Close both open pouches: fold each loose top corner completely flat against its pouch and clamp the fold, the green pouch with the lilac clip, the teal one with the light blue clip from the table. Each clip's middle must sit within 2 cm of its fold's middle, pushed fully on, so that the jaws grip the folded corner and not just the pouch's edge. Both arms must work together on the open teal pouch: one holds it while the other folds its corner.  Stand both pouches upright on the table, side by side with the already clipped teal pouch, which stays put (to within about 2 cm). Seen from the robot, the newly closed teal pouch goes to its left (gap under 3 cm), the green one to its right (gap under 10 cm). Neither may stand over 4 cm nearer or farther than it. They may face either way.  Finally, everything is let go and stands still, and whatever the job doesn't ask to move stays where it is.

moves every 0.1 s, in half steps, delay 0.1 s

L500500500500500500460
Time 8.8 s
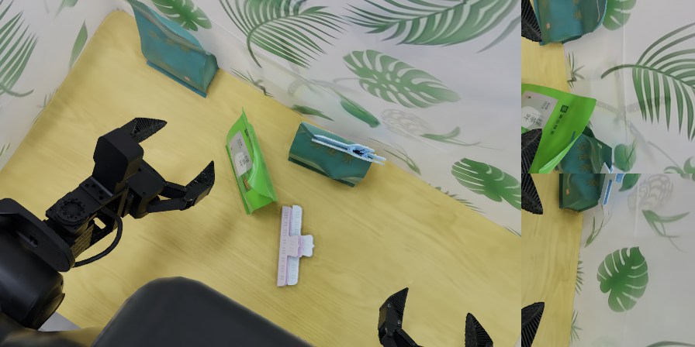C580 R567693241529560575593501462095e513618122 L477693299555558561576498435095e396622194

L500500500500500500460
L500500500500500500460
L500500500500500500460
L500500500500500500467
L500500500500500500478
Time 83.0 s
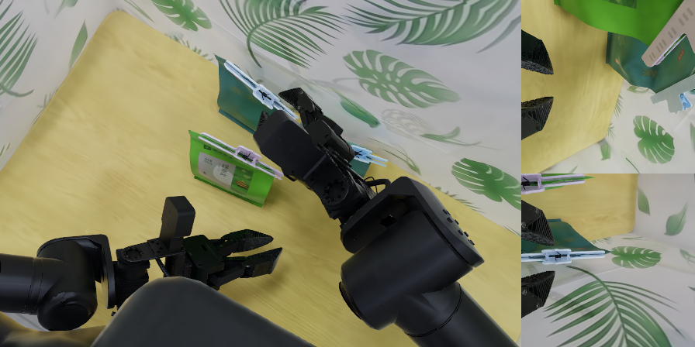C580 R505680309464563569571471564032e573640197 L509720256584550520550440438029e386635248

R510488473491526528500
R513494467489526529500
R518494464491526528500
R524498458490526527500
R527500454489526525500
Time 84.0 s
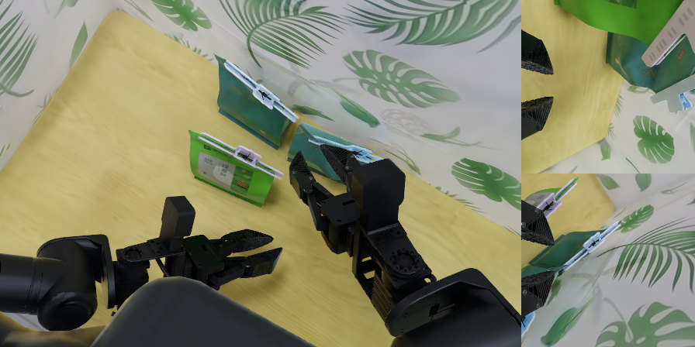C580 R521680289471561574596516524032e556647165 L509720256584550520550440438029e386635248

R530512460494516510500
R537510453494520513500
R535514457492518509500e461492453
R535514457492516509500e461490456
R539512452493518511500
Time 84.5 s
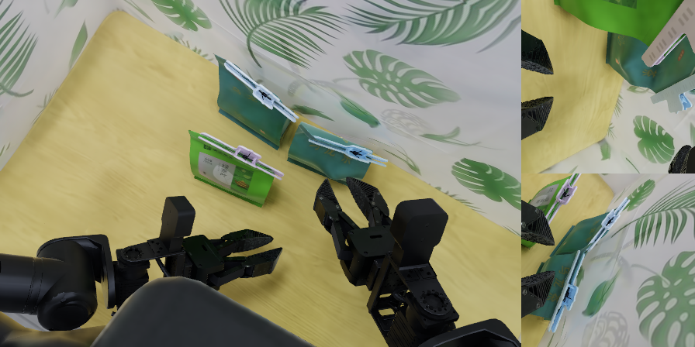C580 R529683279477563574596525509032e548645152 L509720256584550520550440438029e386635248

R539516452493518508500
R535516452494518506500
R538518446494518506500
R537518448494518506500
R535520445493518504500
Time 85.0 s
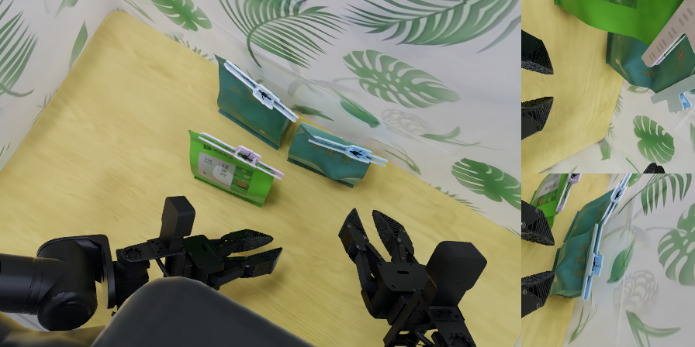C580 R540688266486566574595530492032e541639140 L509720256584550520550440438029e386635248

R537520444495518503500
R534522443494518501500
R529524439495516499500
R527524436497516495500e479442440
R522526434496516493500e481438444
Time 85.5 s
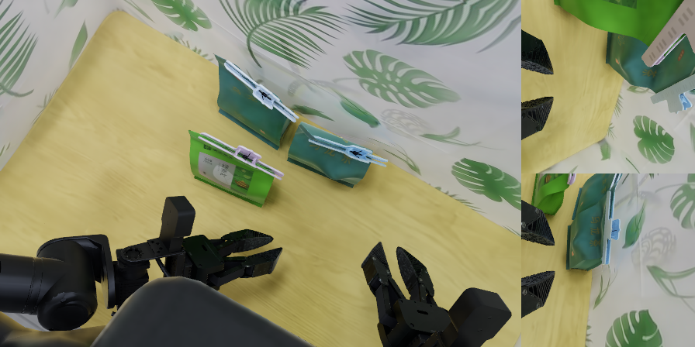C580 R550692254498567574593529476032e534630128 L509720256584550520550440438029e386635248

R514532428497514488500
R507530424502510483500
R490532430500506488500
R489528437502504487500
R493518448506500483500
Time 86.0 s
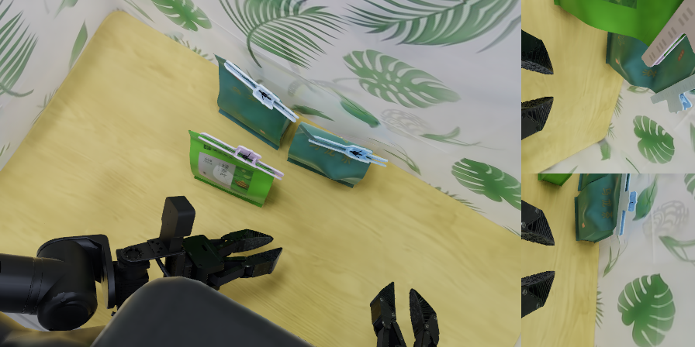C580 R554696239515564576594515468032e528615117 L509720256584550520550440438029e386635248

R488522451504500486500
R489516465502500492500
R497510474502498492500
R501508478504498491500
R501508481502498492500
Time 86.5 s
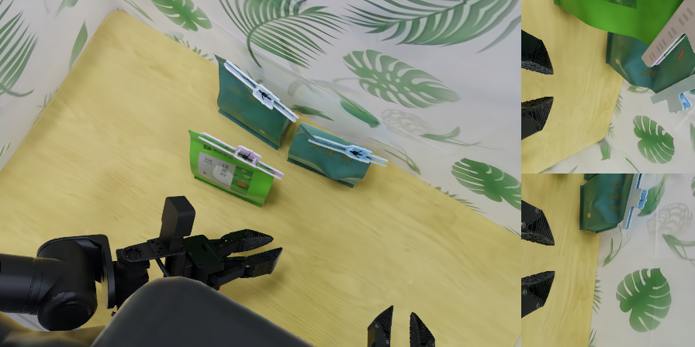C580 R555699231522558578595506470032e525608114 L509720256584550520550440438029e386635248

R499508482502498492500
R501504486503498494500
R500508484503498494500e508496498
R501506486503498494500
R498506489
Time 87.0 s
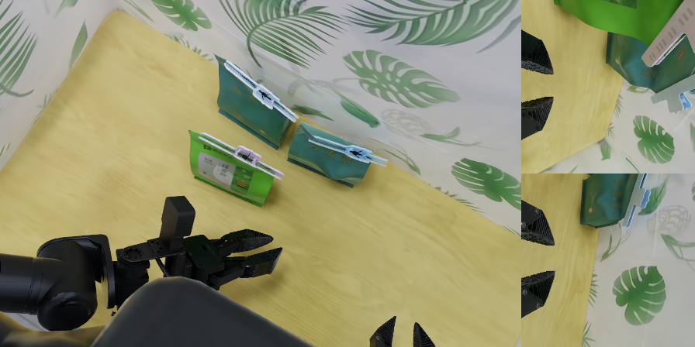C580 R556700227524554580596500471032e525607113 L509720256584550520550440438029e386635248

R497504495
hold
hold
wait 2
L505494501501502497500e500500500
L520480502505508493500e501502502
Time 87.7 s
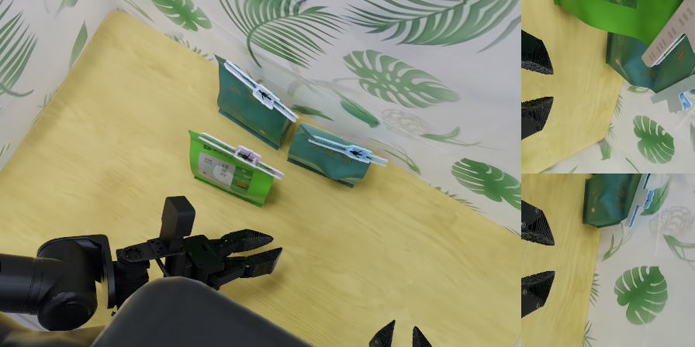C580 R555701227524554580596500471032e525606113 L509719256585549520550439438029e386635248

L537458504511514487500e504502502
L552436507517522481500e504504502
L562420508521528476500e506506503
L563412510524532474500e507506505
L559408505530538476500e508506507
